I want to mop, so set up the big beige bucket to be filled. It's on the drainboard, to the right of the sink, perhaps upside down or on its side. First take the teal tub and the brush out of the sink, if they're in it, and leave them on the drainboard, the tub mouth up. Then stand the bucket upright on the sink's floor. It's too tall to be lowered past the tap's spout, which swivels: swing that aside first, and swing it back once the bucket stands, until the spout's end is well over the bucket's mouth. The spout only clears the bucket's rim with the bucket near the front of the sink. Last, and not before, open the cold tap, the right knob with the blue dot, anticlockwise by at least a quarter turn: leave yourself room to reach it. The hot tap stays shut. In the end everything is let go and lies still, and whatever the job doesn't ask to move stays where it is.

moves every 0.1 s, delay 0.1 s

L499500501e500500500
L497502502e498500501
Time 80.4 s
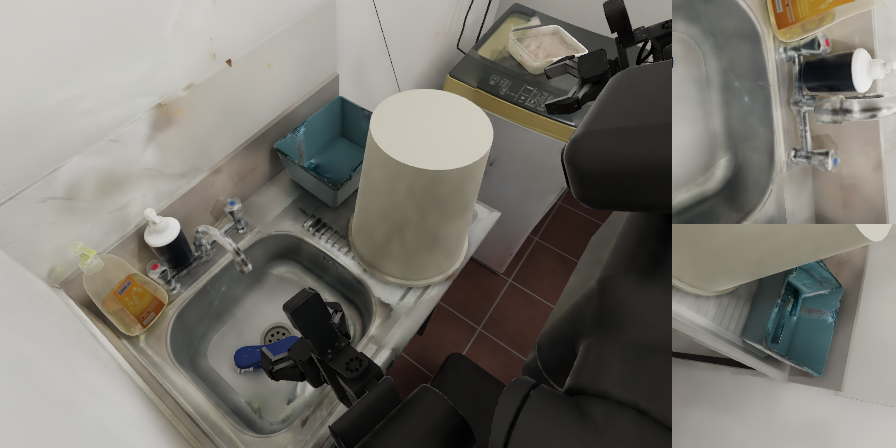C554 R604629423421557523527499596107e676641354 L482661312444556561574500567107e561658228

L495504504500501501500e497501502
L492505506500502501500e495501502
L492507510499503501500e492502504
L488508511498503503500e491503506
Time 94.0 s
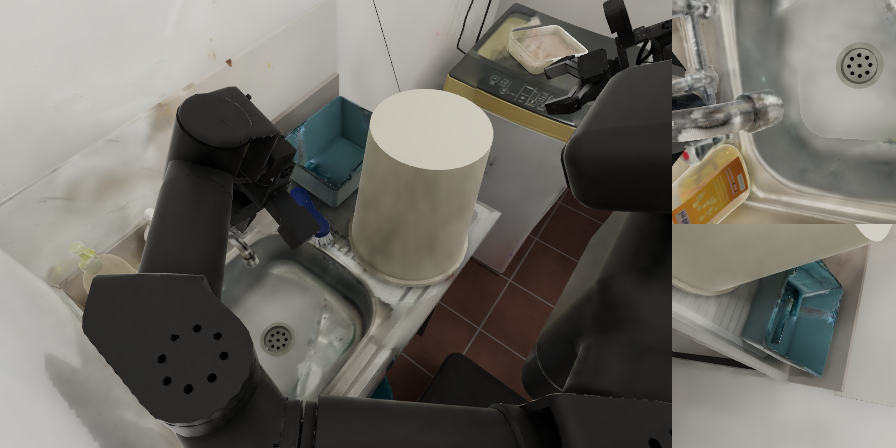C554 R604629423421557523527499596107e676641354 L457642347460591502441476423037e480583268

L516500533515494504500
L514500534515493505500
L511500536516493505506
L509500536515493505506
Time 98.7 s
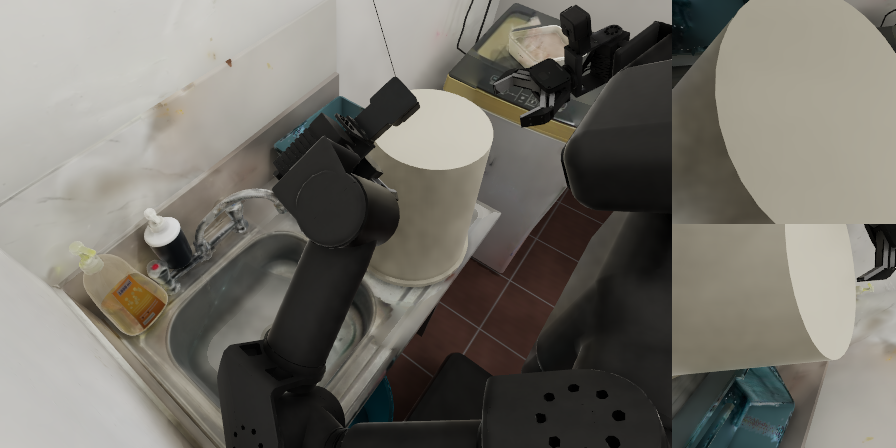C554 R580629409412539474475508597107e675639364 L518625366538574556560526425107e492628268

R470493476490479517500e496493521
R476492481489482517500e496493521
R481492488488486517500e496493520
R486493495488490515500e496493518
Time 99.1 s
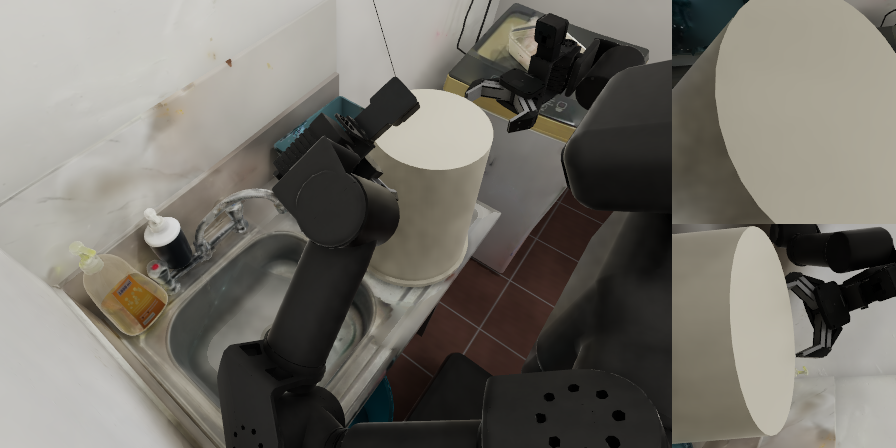C554 R568625400417510445446510584107e673637372 L518625366538574556560526425107e492628268

R490496501488493513500e496493516
R493497506490496511500e497493514
R495500508492499508500e498494511
R497501507494500505500e499496507
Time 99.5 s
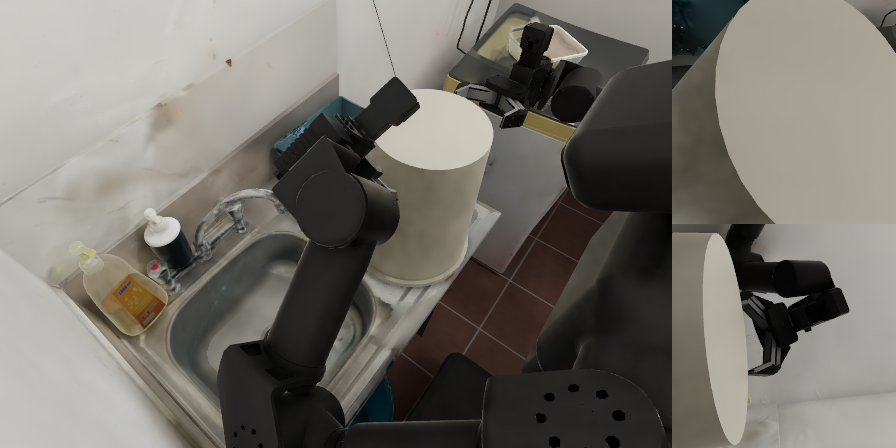C554 R565622400423485438437511577107e672634378 L518625366538574556560526425107e492628268

R498502505496500502500e499498504
R499501503e499499502
hold
hold
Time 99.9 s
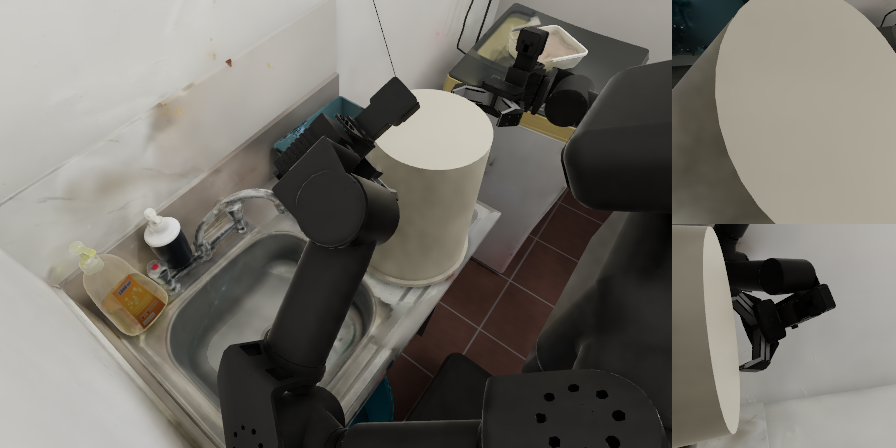C554 R564622402423480439436512576107e671633380 L518625366538574556560526425107e492628268

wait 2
R498500499 L503503502
R497501497 L506506504
R497501496 L507508505
R497501496 L507508504
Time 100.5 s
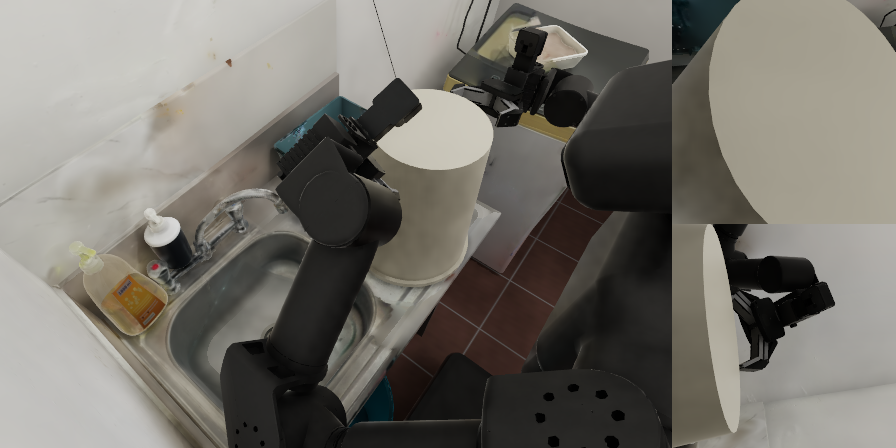C554 R563623402423480439437513576107e671633380 L520626367537574556560526425107e492628269

R498500497 L504506503
R498500497 L503506502
R497500497 L503506503
R497500497 L504506504
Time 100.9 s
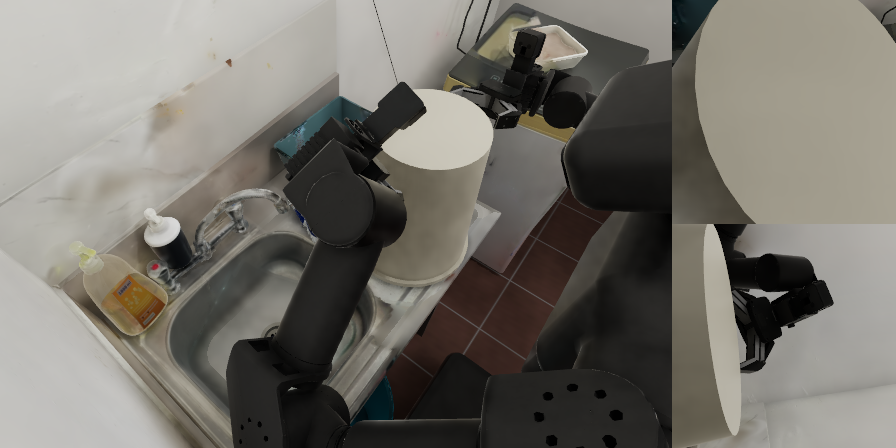C554 R563623401423480439437513576107e671634380 L521628368538574556560526425107e493629269

R497500497 L504506503
R498500497 L504505503
R498500497 L503505503
R498500498 L502504502
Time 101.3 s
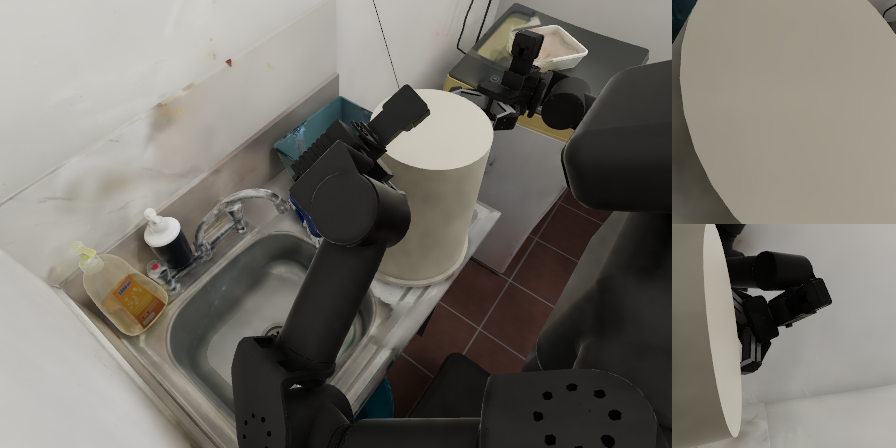C554 R562623400423480439437513576107e671634380 L523630369538574556560527425107e494630270

R498500498 L502505502
R499500498 L502504502
R499500498 L502504502
R499500498 L501504502
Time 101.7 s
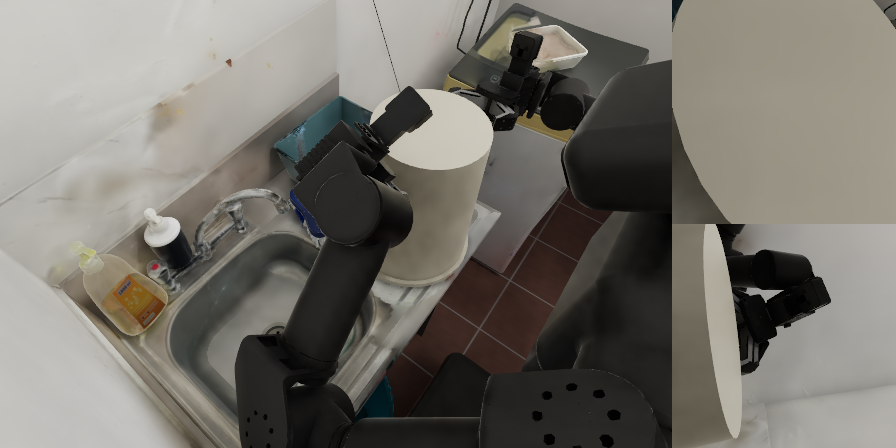C554 R561623400423480439437513576107e670634380 L524631370538574556560527425107e494631271

R499500498 L501504502
R499500498 L501503502
R498500498 L501503502
R498500498 L501503501
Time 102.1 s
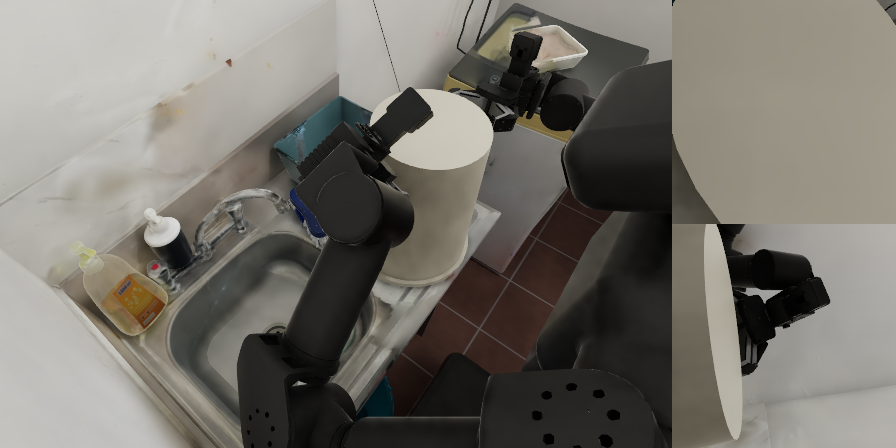C554 R561624399423480439437513576107e670634379 L525632370538574556560526425107e495631271

L501503501
L501503501
R499500499 L501503501
L501503502
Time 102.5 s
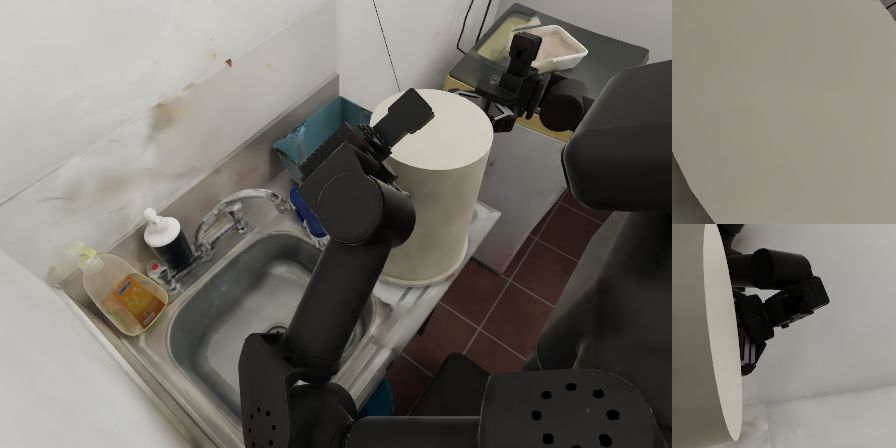C554 R561624399423480439436513576107e670634379 L525633371538574556560526425107e495631271

R499501499 L501503502
L501503502
R499500499 L501503501
R499500499500500500493 L501503501
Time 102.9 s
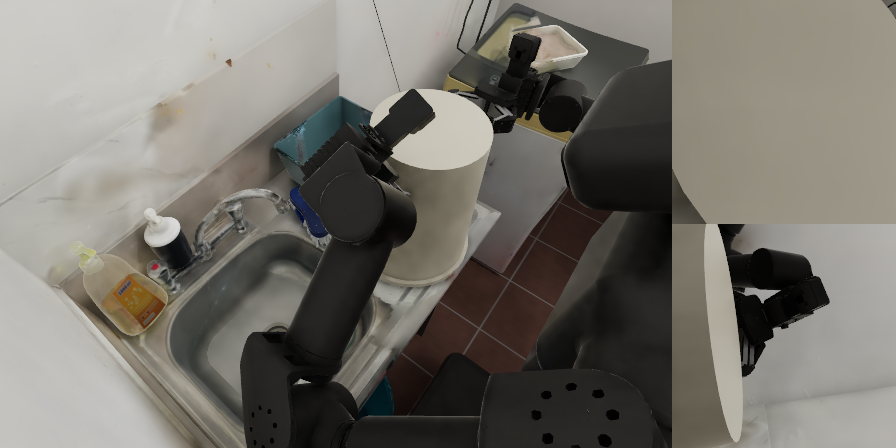C554 R560624399423480439436512576107e670635379 L526633371538574556560526425107e495632271

R500500499500500500493 L500502501
R500500500500500500486
R500500500500500500486
R500500500500500500486
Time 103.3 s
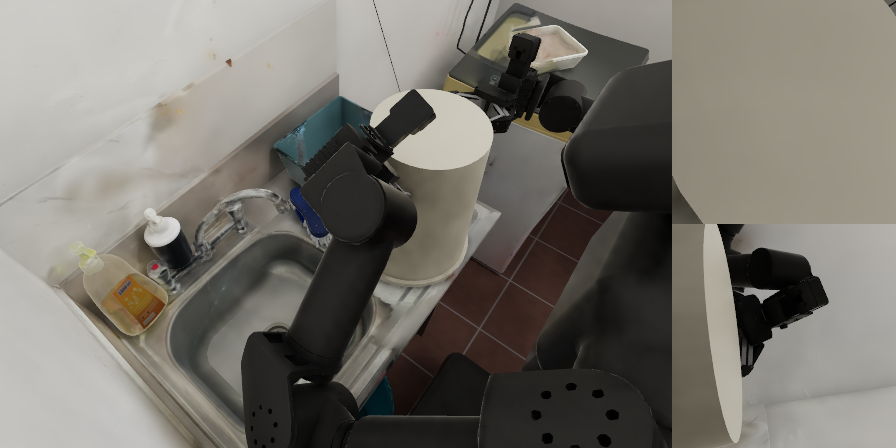C554 R560624398423480439436512576095e670635379 L526634371538574556560526425107e496632272

R500500500500500500486
R500500500500500500486
R500500499500500500486
R500500497500499500486
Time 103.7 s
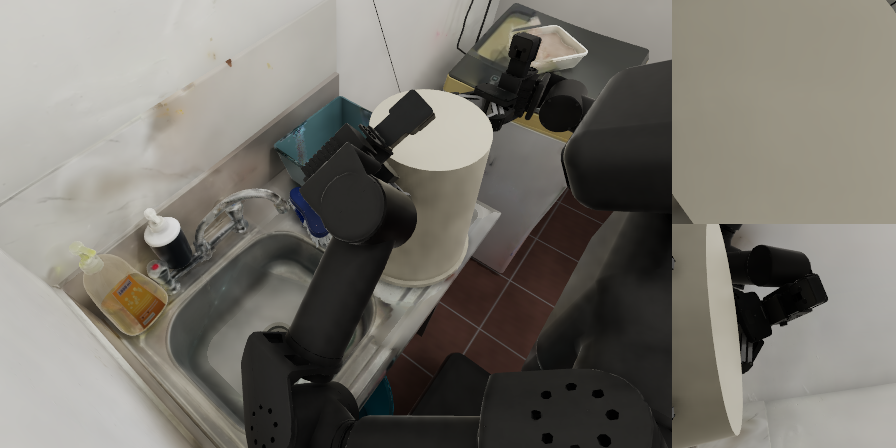C554 R560624399423480440437512577081e670635379 L526634371538574556560526425107e496632272

R500500497500499500493
R500500498500499500493
R500500497500499500493
R500500497
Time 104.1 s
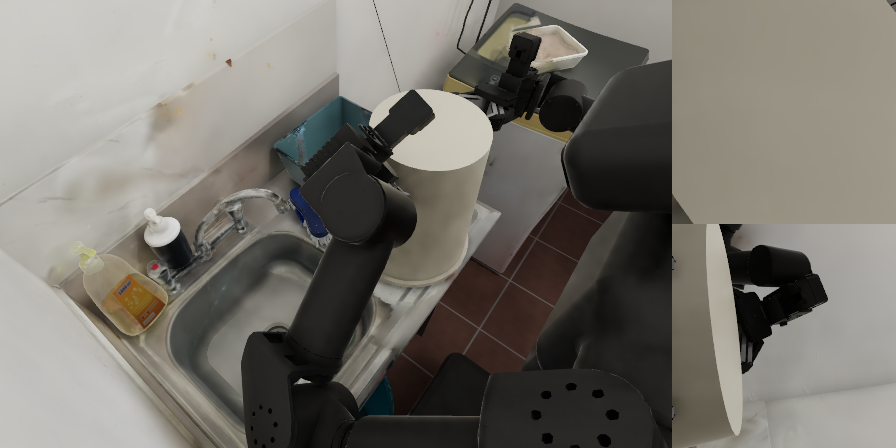C554 R560624399423480440437512577081e670634380 L526634371538574556560526425107e496632271

R500500497
R500500497
R500500497
R500500497
R500500497
R500500497
R500500497
R500500497
R500500497
R500500497
R500500497
R499495497501500499490 L500498500501500499500
R498490497502500498490 L499495500502500498500
R497488496502499498490 L499494500502500497500
R497488496502499498486 L500494500502500497500
R498489496502499498486 L500494501503500497500
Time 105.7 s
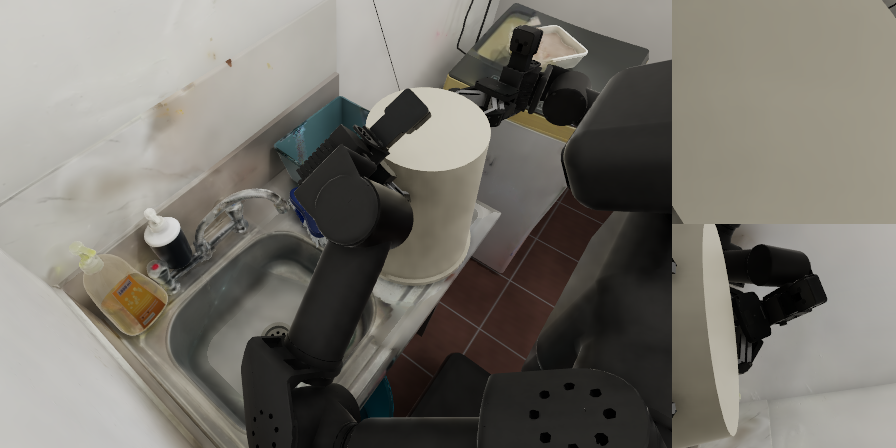C554 R559621399422483440438513577077e671633381 L525633371539572557562526425107e496633271

R499493497502499498486 L501496501
R498495497502499498486 L501497501502501498500
R498494496502500498486 L502497501502501498500
R498492496502500498493 L501497500502501497500
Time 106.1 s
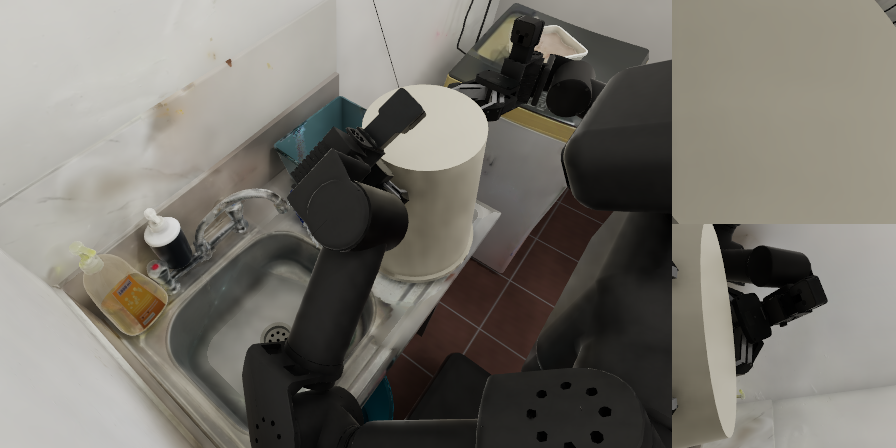C554 R559618399421487439438512578072e672630383 L524631371541569559562526426107e497634270

R498493496502499498493 L502497500502501497500
R498494496502499498493 L501498501502500498500
R498494497502499498490 L501498501503501498500
R498494496 L502498501503501498500
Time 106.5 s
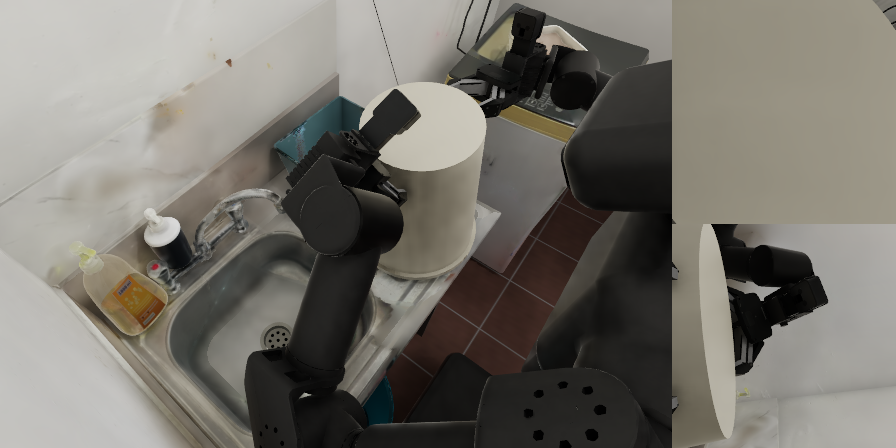C554 R558616398421491439439512578071e672628384 L523631371543567561563526427107e498636269

R498495496501499498490 L502499500
R498495496 L502499500501501498500
R498495496502499499490 L503499500502501498500
R499496497 L503499500
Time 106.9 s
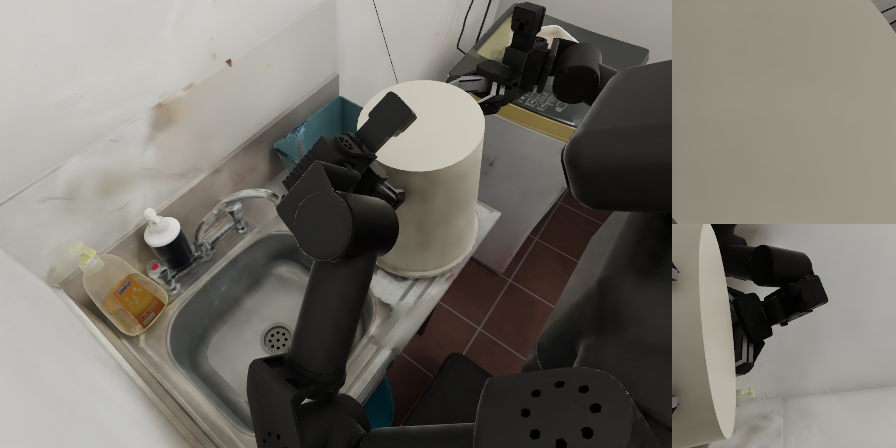C554 R557614398421494439439513578070e672626386 L523631371545564562564526427107e499637268

R499496497501499499490 L503499501501501498500
R498496496 L502499500
R498496496501500499490 L502499500501501498500
R498496496 L502499500
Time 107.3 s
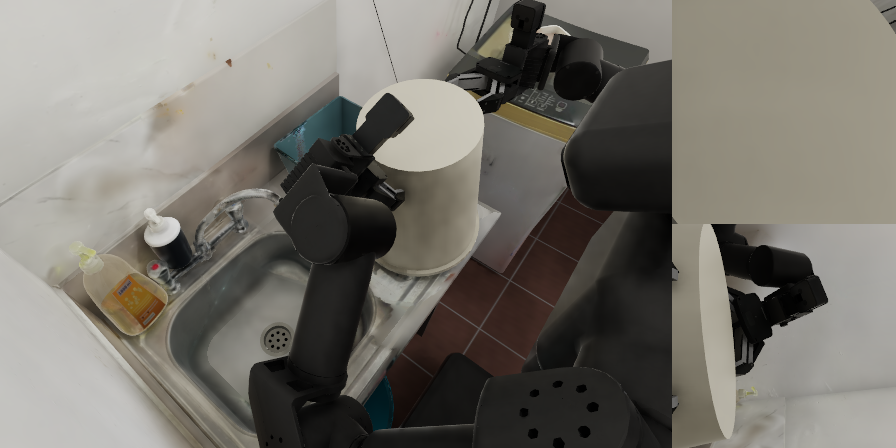C554 R557613398421496439439512578070e672625387 L523631371546563563564525428107e500638267

R499496496501499499490 L503499500502501498500
R499497496 L503499500
R499497496501499499490 L503499500
R498497496501499498490 L502499501502501499500
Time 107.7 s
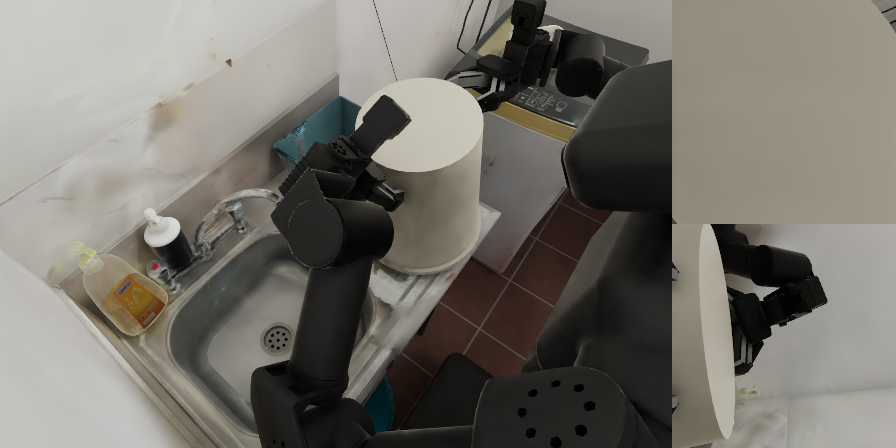C554 R556612398421498439440512579070e673624387 L523631371547562563564525428107e501639267

R498496496 L502499501
R499497496501499499490 L503499500502501498500
R499497496 L503499500
R499497496 L503499500e498499498
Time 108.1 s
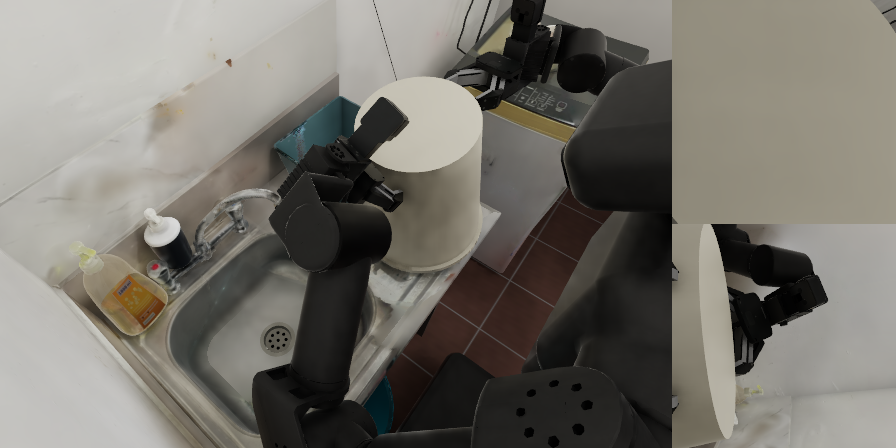C554 R556612397421500439440512579070e673623388 L522631371547560564565526428107e501640266

R499498497 L503499500
R499498497 L503499500
R499499496 L503499500
R500499496 L503499500
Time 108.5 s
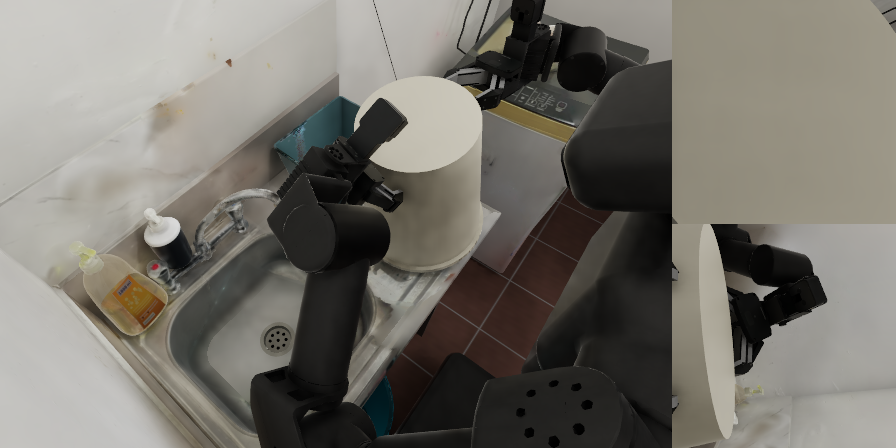C554 R556611397421500439440512579070e672622389 L522631371548559565565526428107e501640265

R500499497 L503499500
R500499497 L503499500
R499499497 L503499500
R499499497 L503499500
R500499496 L503499500
R500499496 L503499500
R500499497 L503499500
R500499497 L503499500
R496495495502499498490 L502498500502501497500
R493491493504500496490 L502498500504501495500
R494490493504499496490 L502498501504501495500
R494491493504499495490 L503498501504502495500
R494492493504499495490 L503498501505502495500
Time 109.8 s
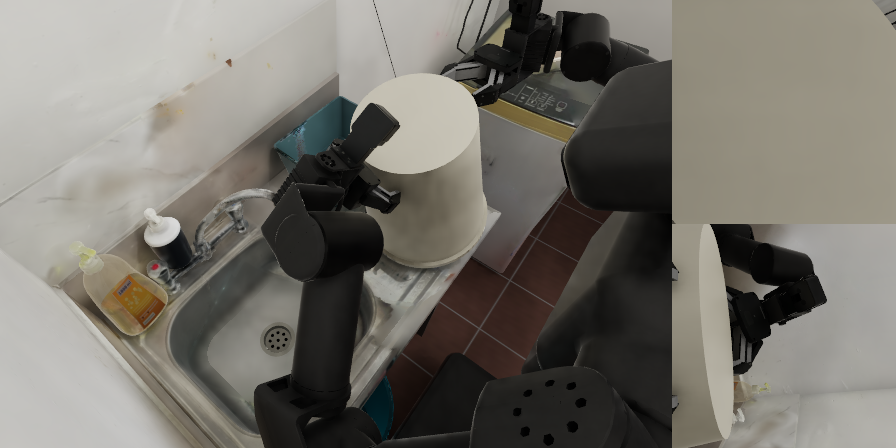C554 R553609397420507440441512580070e672619392 L521631372550555567567525430107e503642264

R495492492504499495490 L503498501506502495500
R495493493503499496490 L504498501505502495500
R496494493503499497490 L504498501504501495500
R496494493503499497490 L504497501504501496500
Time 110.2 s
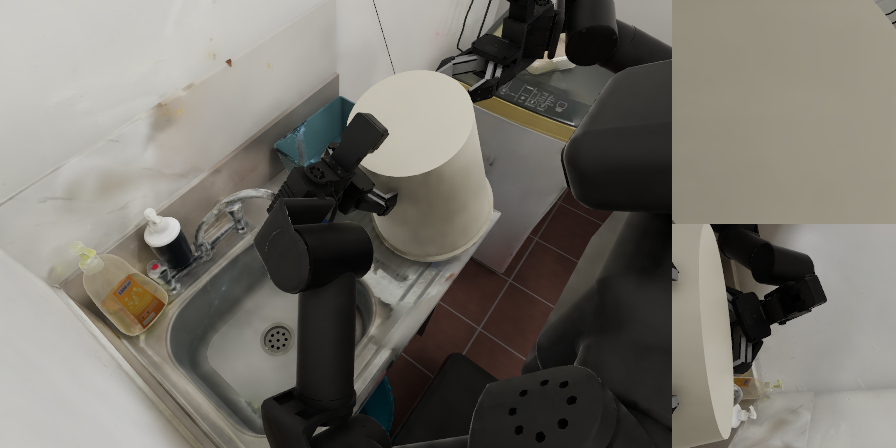C554 R551606395421516441442512581070e671613396 L521632372554548569568524431107e507645262

R496495494503499497490 L504497501504502496500
R497496494502499497490 L504496501504502497500e500501496
R498498494502499497490 L504497500503502497500e500501495
R497499494503499497490 L504498500503501498500
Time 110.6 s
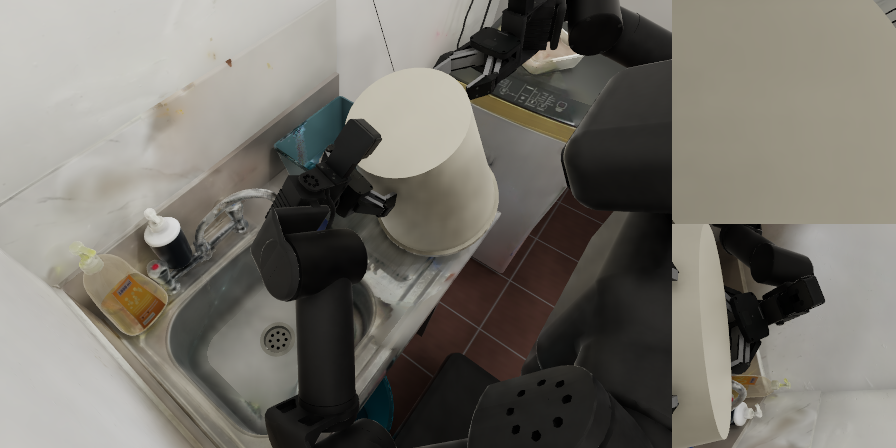C554 R550604395421520442443511581070e671610398 L520632372556543571569523431107e508647261

R497499494502499497490 L504498500504501497500
R497498494502499497490 L504498501504502497500
R497499495502499498490 L504498501504502497500
R497499495501499498490 L504497501503501498500
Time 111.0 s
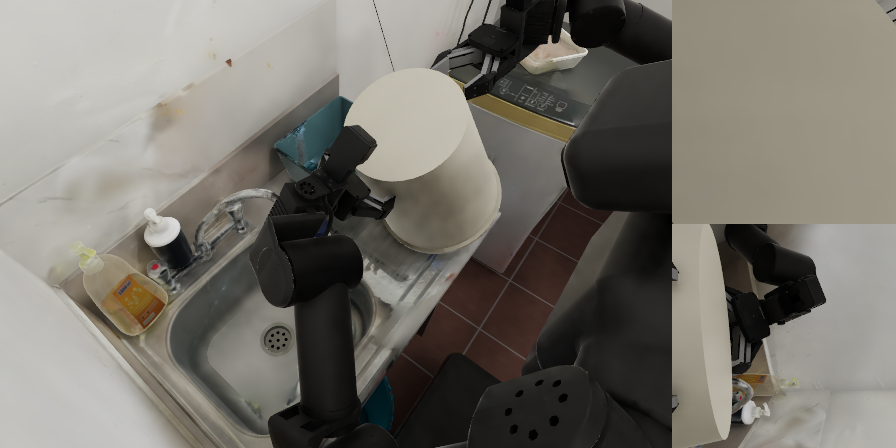C554 R549603394422525442443511582070e670606400 L520633372557540572569523432107e509648260

R498499495501499498490 L505497500503501498500
R498499495 L505496500503502498500
R498500495501499498490 L504496500503502497500e498499496
R498499495 L504496500503502498500e498499496
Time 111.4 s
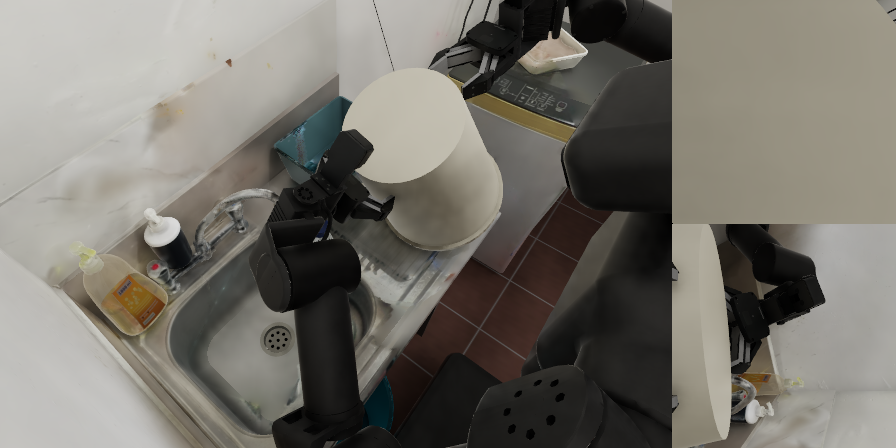C554 R548603394423528443443510582070e669603401 L520634373559536573570522432107e511649259

R498500495501499498490 L504497500503501499500
R498500495501499498490 L504497500503501499500
R498500495501499497490 L504496500503502498500
R499500495 L504496501503502498500
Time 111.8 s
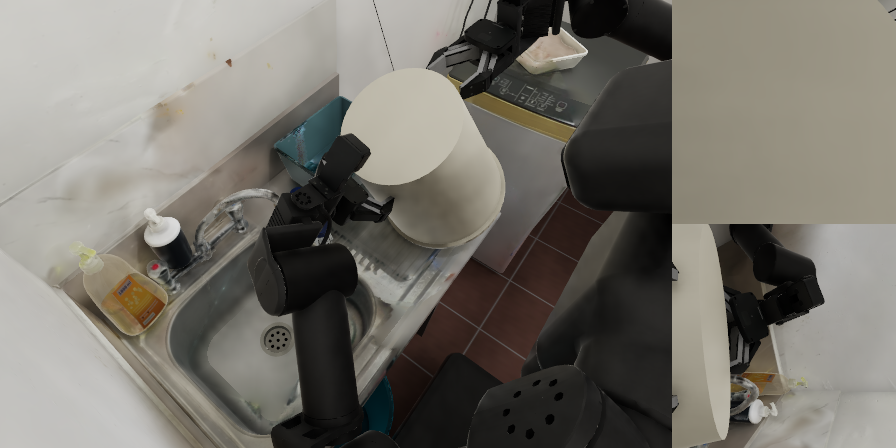C554 R547602393423530443443510582070e669601402 L520635373559534573571522433107e511649258

R499500496501499498490 L504496501504502498500
R498500495501499498490 L504496500504502498500
R499500495 L504495500503501498500e498499497
R500501496 L505495500e497498497
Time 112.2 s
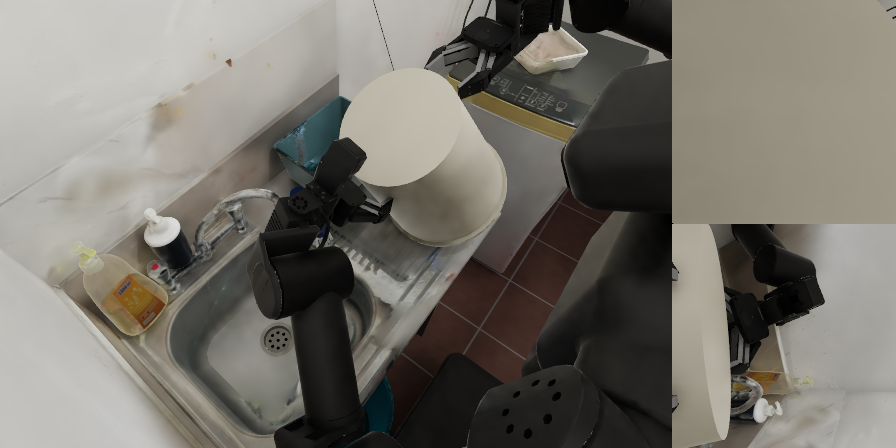C554 R546602393424533444444510582070e668598403 L520635373560531574571522433107e512650258

R500501497 L504495500
R500501497 L503494500
R501501497 L503493500
R501501497 L504493500
R500501497 L504494500
R500501497 L503494500
R500502497 L503494500
R501502497 L504494500
R501501497 L504494500
R500501497 L504494500
R500501497 L503493500
R500501497 L503493500
R495501494503500495490 L503498501505502496500
R490500492506500491490 L502503502508502492500
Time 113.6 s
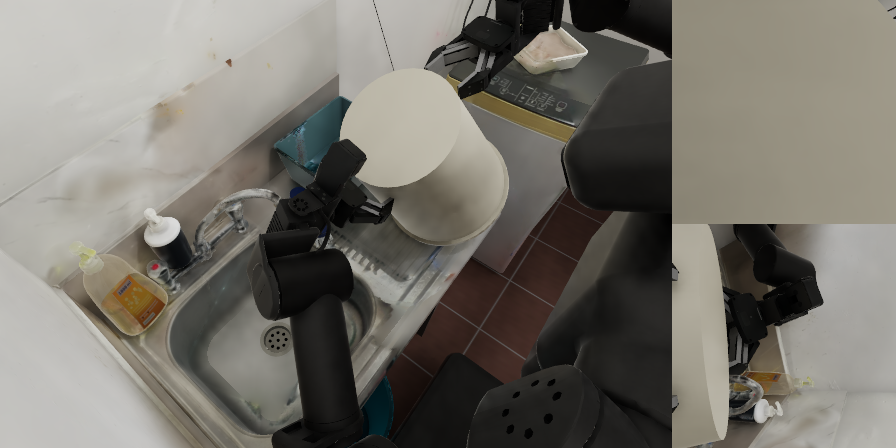C554 R546602392424534444444510582070e668596404 L520636373561530574571522433107e512650257

R489501490508499490490 L503506503509501490500
R493502493505499493490 L504502501507501493500
R493504493504499493490 L504503501507501493500
R491506493505500492490 L502505502508501493500e506504498
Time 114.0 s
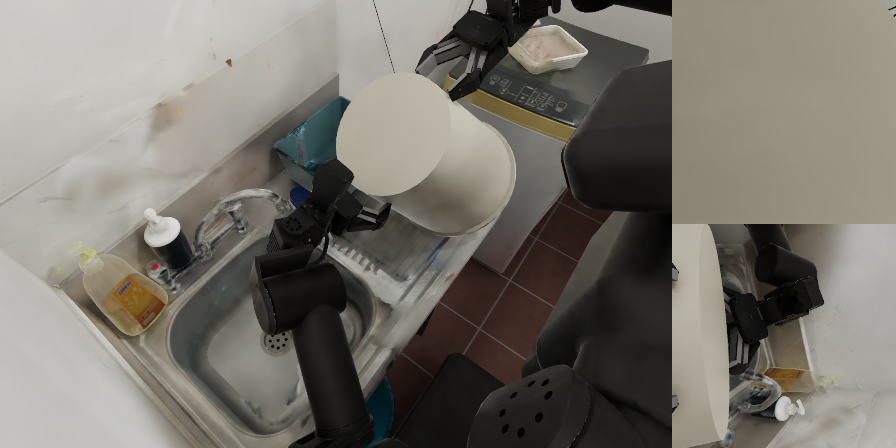C554 R542601390429547448445508583070e664580407 L519639374563517576573520434107e517653256

R491508492506500491490 L503509503508501492500e506503499
R492508493505500492490 L503507502507501493500
R492509494505500493490 L502507502507501493500
R492510494505500493490 L502507503507501493500
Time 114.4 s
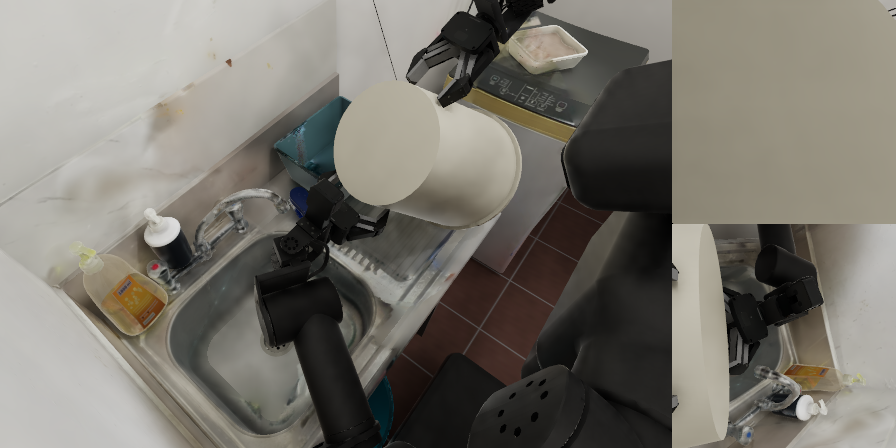C554 R538603388434558453446507584070e658566407 L519644375565504576574518436107e520655256

R492510494505500493490 L502506503506501493500e502501504
R492508494504499494490 L501505502506501494500e498499503
R494507496503499496490 L500502501505501497500
R496507497502500496490 L501501502505500497500
